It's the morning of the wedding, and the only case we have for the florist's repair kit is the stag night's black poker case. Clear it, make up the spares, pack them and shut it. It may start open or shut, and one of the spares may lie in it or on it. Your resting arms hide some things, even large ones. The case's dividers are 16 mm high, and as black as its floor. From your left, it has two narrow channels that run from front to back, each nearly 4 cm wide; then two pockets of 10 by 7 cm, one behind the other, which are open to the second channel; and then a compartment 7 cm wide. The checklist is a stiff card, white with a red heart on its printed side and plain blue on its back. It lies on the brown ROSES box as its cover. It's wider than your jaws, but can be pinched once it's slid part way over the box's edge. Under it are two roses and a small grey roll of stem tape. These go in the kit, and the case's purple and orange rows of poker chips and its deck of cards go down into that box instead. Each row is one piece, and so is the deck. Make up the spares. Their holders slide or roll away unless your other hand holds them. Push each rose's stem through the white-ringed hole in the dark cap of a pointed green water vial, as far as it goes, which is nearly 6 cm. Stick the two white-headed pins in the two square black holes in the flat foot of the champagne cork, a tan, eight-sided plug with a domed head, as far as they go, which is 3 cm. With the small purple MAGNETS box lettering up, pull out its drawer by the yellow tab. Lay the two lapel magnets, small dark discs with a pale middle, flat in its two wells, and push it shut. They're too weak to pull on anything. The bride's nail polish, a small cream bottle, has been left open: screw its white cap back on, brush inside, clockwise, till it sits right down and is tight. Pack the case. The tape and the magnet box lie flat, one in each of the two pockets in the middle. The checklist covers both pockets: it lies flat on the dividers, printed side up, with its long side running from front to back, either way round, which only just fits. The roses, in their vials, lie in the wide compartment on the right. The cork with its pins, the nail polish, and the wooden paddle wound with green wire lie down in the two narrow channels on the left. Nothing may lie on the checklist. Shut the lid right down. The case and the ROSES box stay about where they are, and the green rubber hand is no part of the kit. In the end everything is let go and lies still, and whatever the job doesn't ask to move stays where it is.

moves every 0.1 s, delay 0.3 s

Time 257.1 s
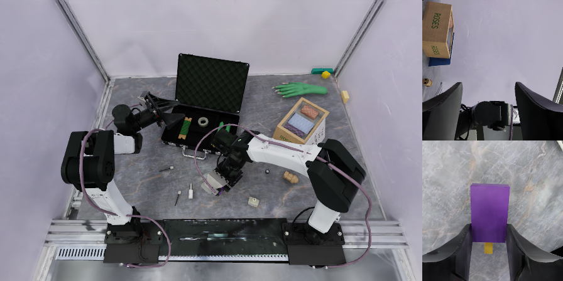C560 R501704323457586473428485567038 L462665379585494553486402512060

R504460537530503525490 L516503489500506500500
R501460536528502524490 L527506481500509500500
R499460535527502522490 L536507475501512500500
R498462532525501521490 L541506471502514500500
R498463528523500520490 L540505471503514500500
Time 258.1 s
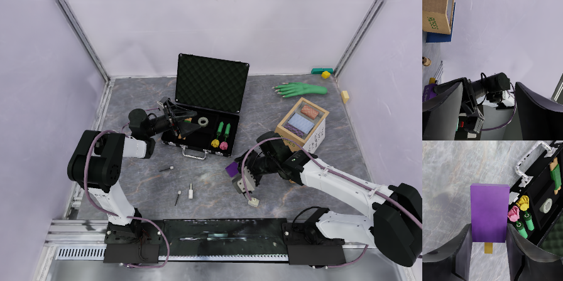C560 R512693335426566512451435558038 L480667366594495535489402516060

R501459524523500518490 L536515475500512500500
R500461521521500516490 L530513480500510500500
R499458522522500516490 L529512481500510500500
R499458521522500516490 L527511484501509500500
R501459521522500516490 L529511483501509500500
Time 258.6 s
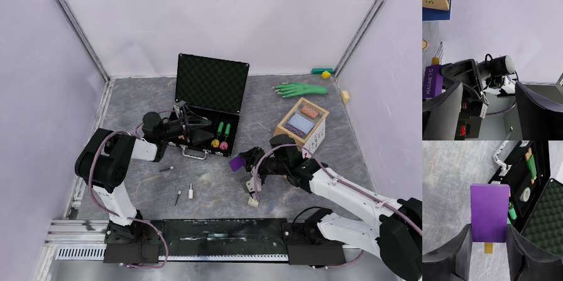C560 R515689338419554522462422550038 L493669357598495520491402517060

R501458520522500515490 L529509484502509500500
R498459518520499512490 L520504492503506499500
R500458518521500513490 L516502497504504498500
R502458518521500514490 L514500500504503498500
R505460518521501514490 L515500499504504498500
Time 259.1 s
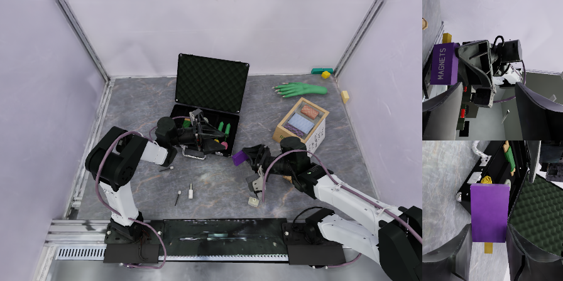C560 R517686341414542529472414542038 L501673349600496509494402521060

R504459517520501513490 L515499499504504498500
R502458516519501512490 L514499500504503498500
R502459515519501512490 L511500502504502498500
R503462514518501512490 L508500503503501499500
R504464514517502511490 L506499505503500499500
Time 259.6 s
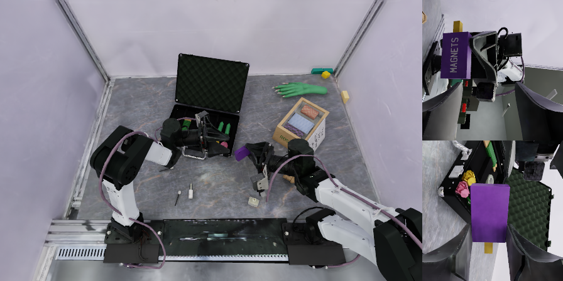C560 R519682344411530534481407532038 L505673347600496505495402521060

R503467513515502509490 L506499505503500499500
R502468512513501507490 L506499505503500499500
R501471510512501506490 L506499505503500499500
R502474510510501505490 L505499505503500499500
R501476509509502504490 L504501503
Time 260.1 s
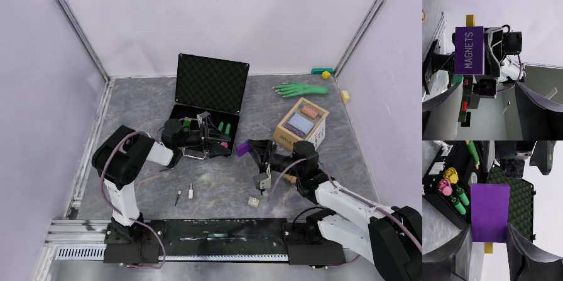C560 R520678346409521537488404525038 L505673346600496504495402520060

R502478509509502504490 L502501502
R501479508508502503490
R501482508507502503490
R500487506505501502490 L500498501
R500490505504501501490
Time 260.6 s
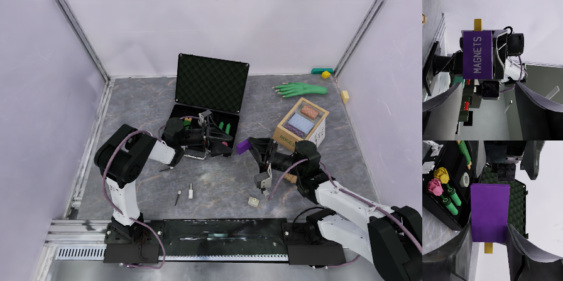C560 R520675347409517538491403520038 L507674347600495503495402519060

R500493504
R500495503
R500497502
hold
hold
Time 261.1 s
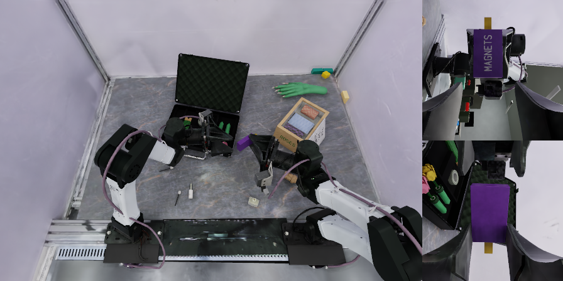C560 R520672348409513539493402516038 L507673348600495503494402518060

hold
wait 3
L503499500
L507498500
L513497500
L516497500
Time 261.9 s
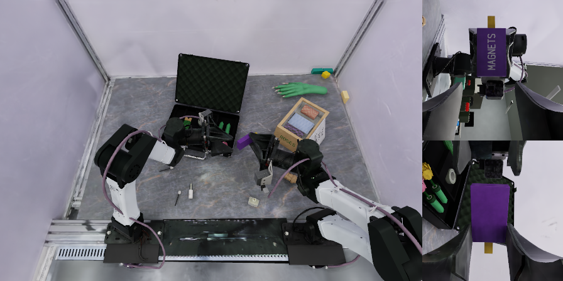C560 R520672348409513539493402516038 L507673348600495504494402518060

L516499501
L511503502498499502500
L509505503497498503500
L509506504497498503500
L510506503497499502500
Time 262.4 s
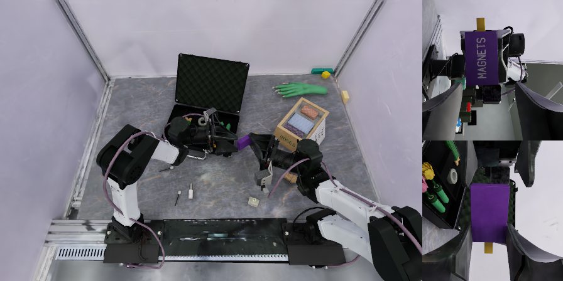C560 R520672348409514539492402516038 L512670347600492502492401514060

L510505503497499502500
L509506503497499502500
L508506503497499502500
L506505502497500502460
L503506502497500502460
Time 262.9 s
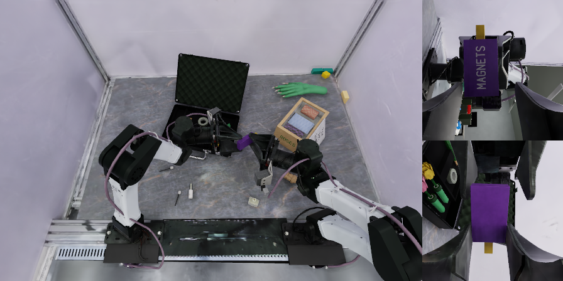C560 R520672348409514539492402516038 L515670347600493503493401515060

L502505502497500502460
R500504499 L501503501498500502464
R500504499 L501503502498500502464
R500503499 L501503501498500501464
R499504499 L501503501
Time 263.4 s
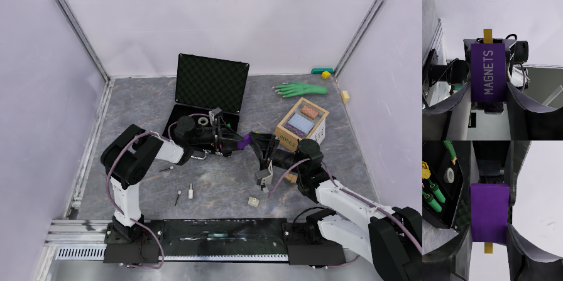C560 R520671349409513540493401515038 L516671347600494503493401515038

R499503499 L500503501
R500503499 L500503501
R500503499 L500503501
R500503499 L500502500
R499503499 L500502500
R500503499 L500502500
R500503499
R500502499
R500502499
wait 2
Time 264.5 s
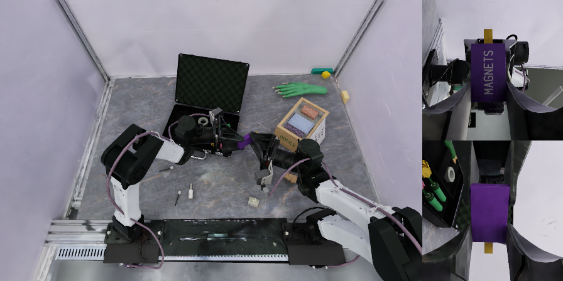C560 R520672349409513540493401516038 L516671348600494503494401516038

hold
R500500499 L500500501
R500500499500499500523
R500500499500499500523
R499500499500499500522
L500496500503500498490
L499491499505500497490
R501500502 L499490499505500497490
R501500502 L499491499505500497490
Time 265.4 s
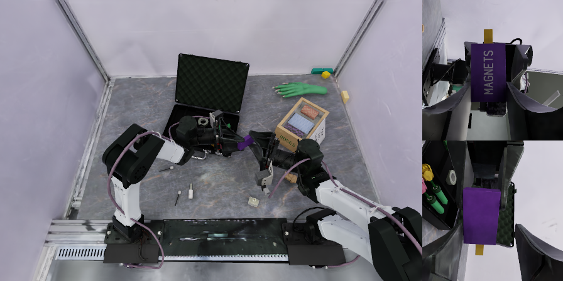C560 R520672348409513538492402516060 L517674348600497504497402521038

R509499498 L499491499504500497490
R518498495 L499492499504500497490
R531496492 L499494499503500498490
R539498488 L500496499
R539504486498498499500 L500498499
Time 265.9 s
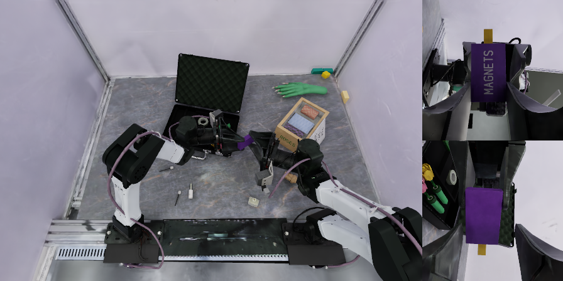C560 R522671349409513540493402516060 L517673348600496504495402518038

R538511485493496500468 L500501499502500503490
R536514486489494501468 L499503498504499505490
R524511488490494502477 L499504498504499505490
R509505490486494504500 L498508497509498510490
R496504490482496505500 L498513496512497515490
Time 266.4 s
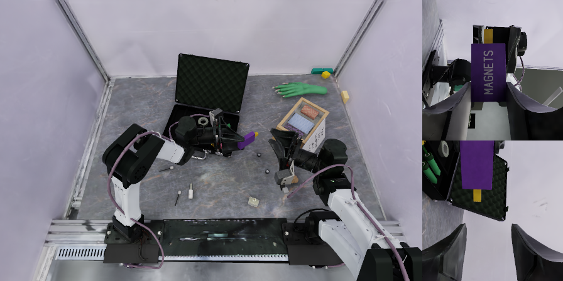C560 R541669348412513546493401515029 L517673348600495504495401516038

R494506493475499506500 L497520495515496520490
R494507497472503507500 L497525493517495522490
R494510499468505507500 L497531492518496524490
R495512500466507507500 L496536491517496526490
R497511502466509506500 L494538492517496527490
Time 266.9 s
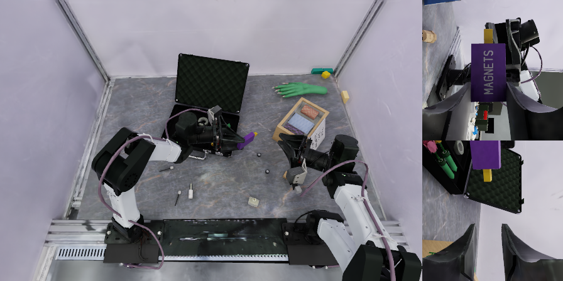C560 R544670347411517543496405531028 L516673348599507508507400500038

R497511502466510506500 L493535492518496526490
R497511502466511506500 L493532493519496526490
R497512502466512506500 L492529493519496525490
R498511502466512505500 L491528494519496525490
R498510502467512505500 L491527495519496525490
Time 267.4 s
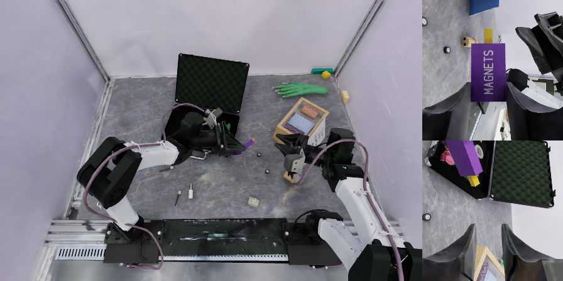C560 R542672348413526542506421560028 L516682346594530519534408480038

R498509502467513504500 L490527496520496525490
R497509501467513504500 L489526496520495525490
R497509500468514504500 L489525496520495525490
R497509501468514504500 L487524497520495525490
R497509500469515503500 L486525498520495525490
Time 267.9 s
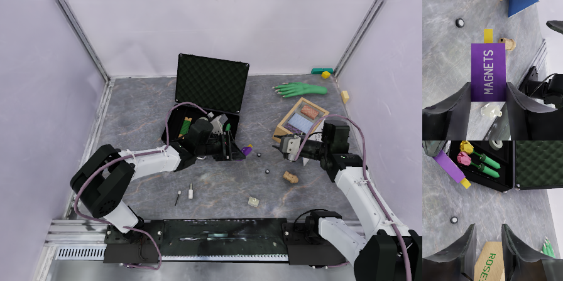C560 R541675350417537542518446582028 L515690343582548532557427463038

R497508501469515503500 L485526498520495526490
R497507501470516502500 L484526499520494526490
R497507501470516502500 L483527499520494526490
R497507500470517501500 L482529500520493527490
R497507500470517501500 L481532500520493528490
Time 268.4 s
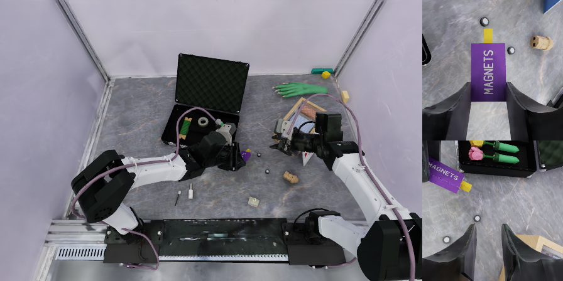C560 R540678351422549540532477592028 L515696341567557548574453451038

R497507500471517500500 L480538501518493528490
R497507500472518500500 L480539502517493527490
R497507500472518499500 L481538504513494521490
R497506499473519499500 L483536505510495515490
R497505500473519498500 L486528506507496509490
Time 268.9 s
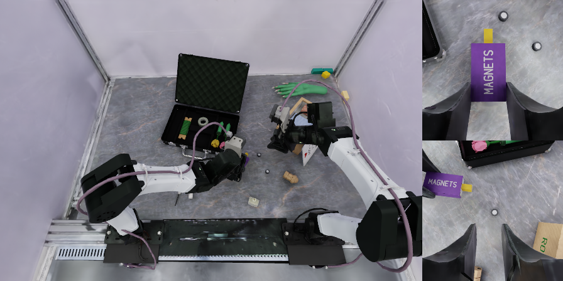C560 R539681353429561535548506587028 L514703339550559563584485448038

R497506500473520497500 L487524504505497507490
R496506500474520497500 L489518501503498506490
R496506500474521496500 L490514500502499505490
R497506499475521495500 L489514499501499506490
R497505500476522495500 L488514498501499506490
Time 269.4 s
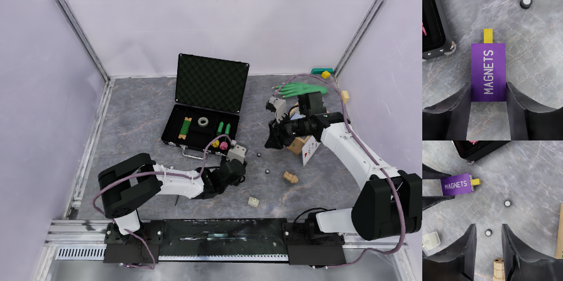C560 R538683354437572529565528570028 L512710340543558569587495450038

R497505500477522494500 L487515498501499507490
R497506499477523493500 L487515498501500507490
R497506499477523492500 L489515497500500507490
R497506499478524491500 L492511498500500505490
R498506499479524491500 L497504499
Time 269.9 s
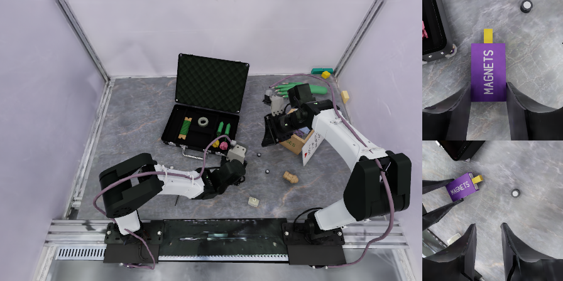C560 R537686356448582521580540544028 L511710341542557570587497451038

R498506499479524490500 L498501499
R498506499480525489500 L498501499
R498506499481525488500 L498501499
R498507498482525487500 L498501499
R499506498483526486500 L499502499
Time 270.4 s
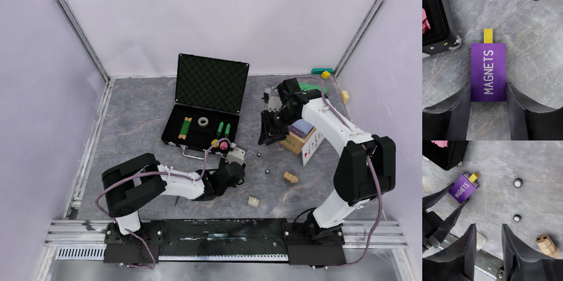C560 R535688357460591513592538513028 L510713340540558571587500451038

R499506499484526485500 L499502499
R499507499485526484500 L499501499
R500507498486526483500 L498501499
R500507498486527482500 L499501499
R497511495488525482500 L499501499
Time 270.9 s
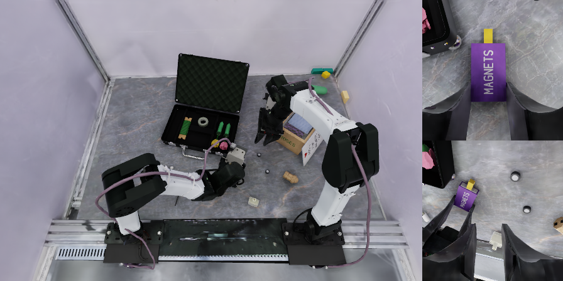C560 R534691359476597504595525482028 L510713340540558571587500451038

R494514494490524483500 L499501499
R486523488492517486500 L499501499
R482526487495512490500 L499501499
R481526488497508493500 L499501499
R484525489498507494500 L499501499
